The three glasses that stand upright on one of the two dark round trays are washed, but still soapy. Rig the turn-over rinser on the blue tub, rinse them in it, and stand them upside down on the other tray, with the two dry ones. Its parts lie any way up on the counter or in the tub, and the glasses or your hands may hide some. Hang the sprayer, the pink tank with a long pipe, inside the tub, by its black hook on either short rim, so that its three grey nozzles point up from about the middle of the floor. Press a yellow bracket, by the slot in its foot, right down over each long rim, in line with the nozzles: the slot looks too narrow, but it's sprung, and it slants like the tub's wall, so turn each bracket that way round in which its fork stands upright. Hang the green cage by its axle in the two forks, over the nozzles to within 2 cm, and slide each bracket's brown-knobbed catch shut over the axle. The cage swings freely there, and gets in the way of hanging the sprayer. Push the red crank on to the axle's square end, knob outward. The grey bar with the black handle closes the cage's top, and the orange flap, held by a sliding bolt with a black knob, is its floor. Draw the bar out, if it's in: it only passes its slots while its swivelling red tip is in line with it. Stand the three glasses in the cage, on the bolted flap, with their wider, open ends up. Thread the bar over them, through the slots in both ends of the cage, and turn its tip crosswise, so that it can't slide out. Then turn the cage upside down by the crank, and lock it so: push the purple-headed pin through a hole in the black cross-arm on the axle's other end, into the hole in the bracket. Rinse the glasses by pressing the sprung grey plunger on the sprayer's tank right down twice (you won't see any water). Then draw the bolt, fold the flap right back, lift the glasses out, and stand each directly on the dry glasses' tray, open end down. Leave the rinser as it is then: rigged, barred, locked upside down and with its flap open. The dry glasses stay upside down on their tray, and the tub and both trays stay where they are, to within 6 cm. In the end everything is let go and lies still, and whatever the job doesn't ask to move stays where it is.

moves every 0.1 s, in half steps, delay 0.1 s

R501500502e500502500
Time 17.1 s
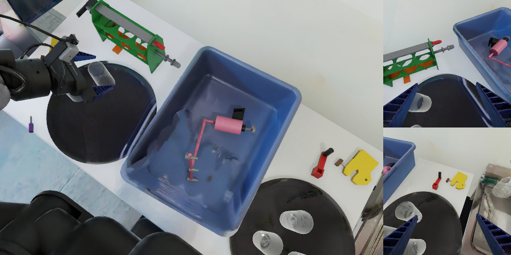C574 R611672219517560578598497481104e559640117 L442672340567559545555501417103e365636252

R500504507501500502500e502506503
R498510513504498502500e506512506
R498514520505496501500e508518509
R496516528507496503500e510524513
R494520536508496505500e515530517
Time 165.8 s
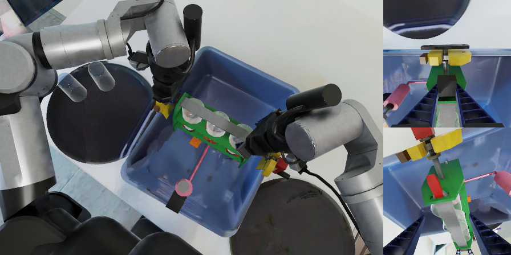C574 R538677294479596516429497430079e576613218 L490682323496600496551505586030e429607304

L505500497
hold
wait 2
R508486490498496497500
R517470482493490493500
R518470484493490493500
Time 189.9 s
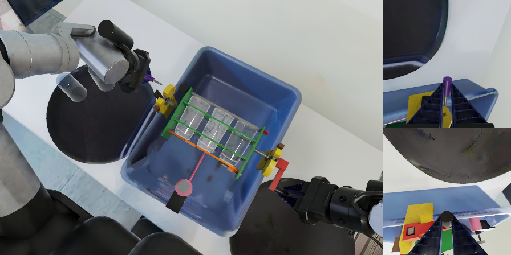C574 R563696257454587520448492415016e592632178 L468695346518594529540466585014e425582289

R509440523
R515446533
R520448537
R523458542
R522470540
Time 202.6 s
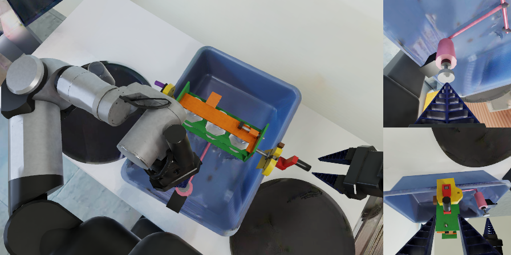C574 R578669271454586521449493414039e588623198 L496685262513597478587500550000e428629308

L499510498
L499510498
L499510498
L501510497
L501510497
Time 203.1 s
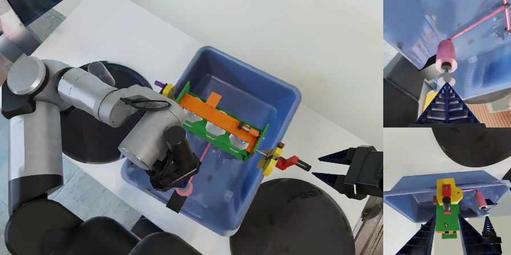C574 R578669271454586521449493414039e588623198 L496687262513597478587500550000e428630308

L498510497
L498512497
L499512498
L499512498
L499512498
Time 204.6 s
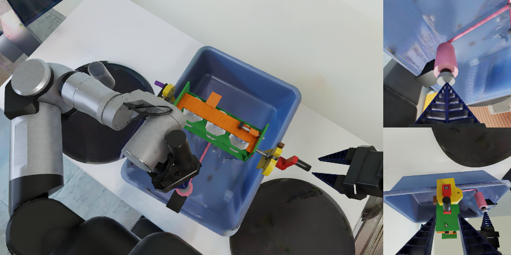C574 R578669271454586521449493414039e588623198 L496692262513596477587500550000e427633308

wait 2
L500498500
L500494500
L499490498
L497488499
L498488501
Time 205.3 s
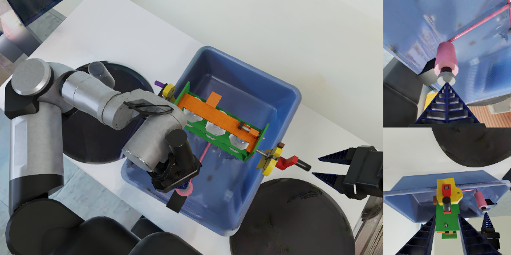C574 R578669271454586521449493414039e588623198 L496691261513596477587500550000e428632308

L499490503
L499490503
L499490503
L499490503
L499490503
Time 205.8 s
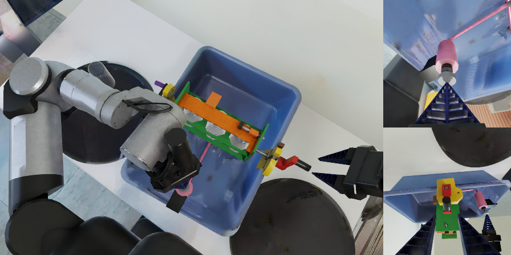C574 R578669271454586521449493414039e588623198 L496689261513596477587500549000e428631308

L501488502
L501488502
L501488502
L499488503
L499488503
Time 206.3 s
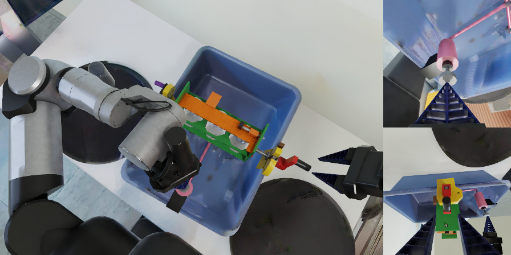C574 R578669271454586521449493414039e588623198 L496686261513597477587500549000e428629308

L501490502
L503498501
L502504503
L501506502
L500510500
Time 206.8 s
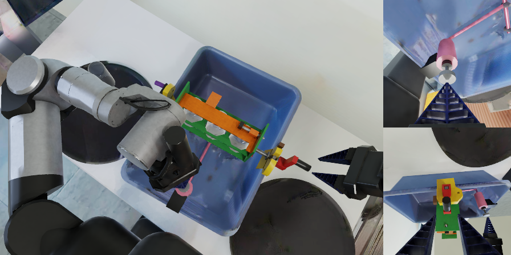C574 R578669271454586521449493414039e588623198 L496686262513597478587500550000e428629308

L500510500
L499510498
L501510497
L499512498
L499512498
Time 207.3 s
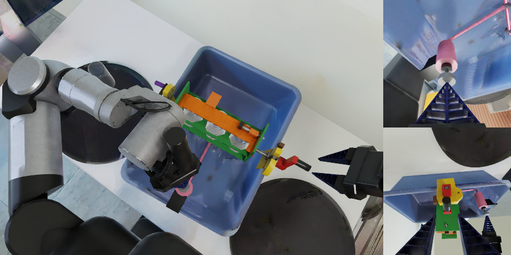C574 R578669271454586521449493414039e588623198 L496688262513597478587500550000e428630308

L499512498
L499512498
L499510498
L499510498
L499512498
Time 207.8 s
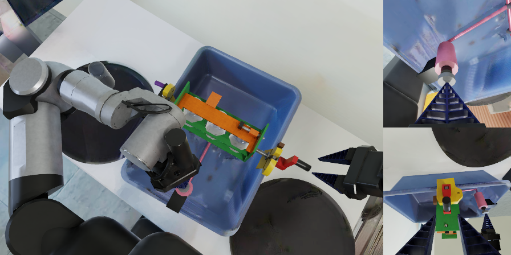C574 R578669271454586521449493414039e588623198 L496690262513597478587500550000e427631308

L499512498
L499512498
L499512498
L499510498
L499510498
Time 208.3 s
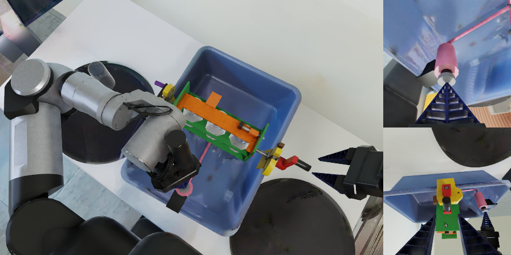C574 R578669271454586521449493414039e588623198 L496692262513597478587500550000e427633308

L500500500
hold
hold
hold
hold
L500478500
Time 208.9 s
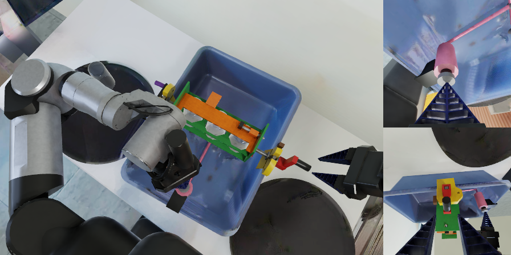C574 R578669271454586521449493414039e588623198 L496692262513596477587500550000e427632308

L499452498
L503440501
L503440505
L508450509503500498500
L512462512
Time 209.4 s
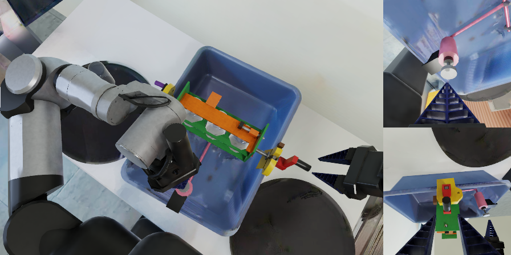C574 R578669271454586521449493414039e588623198 L495681261512597477587501549000e429627308

L526442524505508497514
L540420539508516498512
L548408544510516496519
L548410544508514498512e544432485
L548410544508514498518e540424478
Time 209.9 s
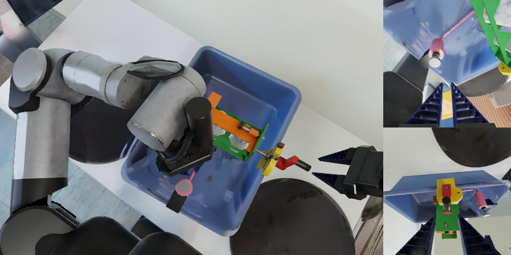C574 R578669271454586521449493414039e588623198 L503664269510598482592498538019e439618307

L544412546511512498513
L544412541509514499519
L542414542508514498513
L535430535506510499513e525428461
L528444527506506499508
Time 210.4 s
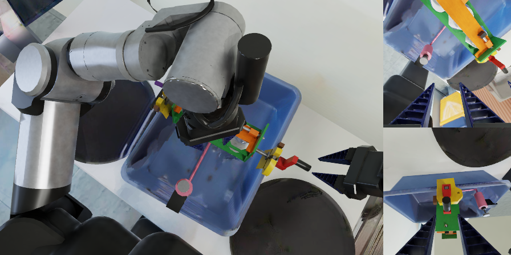C574 R578669271454586521449493414039e588623198 L513642281508599488597495523047e450602300

L518470517
L505490504
hold
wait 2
L505506504502504499500e503500501
L517526516509514499500e508508502
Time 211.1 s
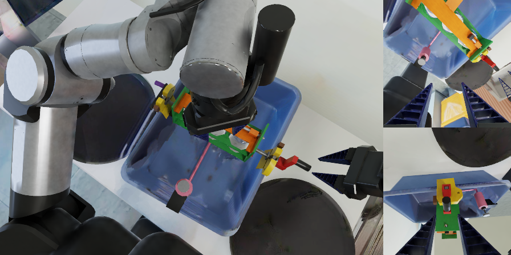C574 R578669271454586521449493414039e588623198 L516637284508599491598494521053e453596296

L529554532518528498500e516518504
L535576542525540499500e519526507
L537588545528548499500e520532509
L538592543529556501500e521534508
L536588539528556504500e523534507
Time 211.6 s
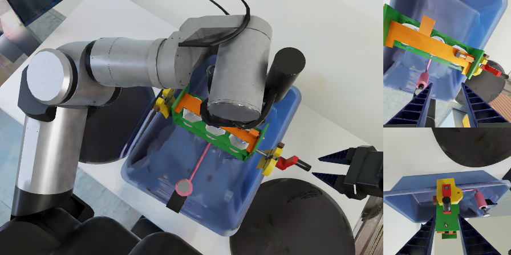C574 R578669271454586521449493414039e588623198 L524653294510599509598491484053e457601297

L532574530525550506500e521530504
L524558520519542505500e514524503
L513536511511526503500e507516503
L504516502503510501500e501508502
L502504499
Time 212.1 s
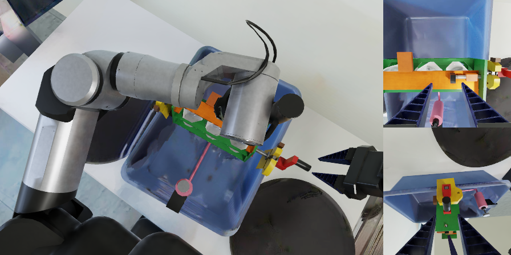C574 R578669271454586521449493414039e588623198 L531668300513597522586500450053e461607298

hold
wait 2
L501516506
L500532512500498500500
L495526510
L494512506
